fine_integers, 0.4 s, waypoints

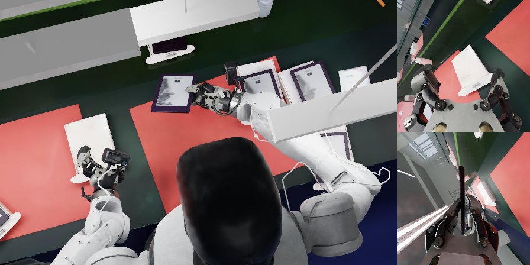R 464 -31 187, 58 76 -31, -48 1 -87, 9. L 352 259 153, 89 -6 -46, -34 -76 -55, 120. Camera 41 49 1586, 20 -5 -98, -26 -97 0
46367,-3106,18728,-16302,9530,-1707,904,35179,25899,15341,-22797,8864,-14219,11977

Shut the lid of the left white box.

46372,-3114,18712,-16303,9533,-1707,0,30057,34463,10472,-25541,4626,-15241,11966
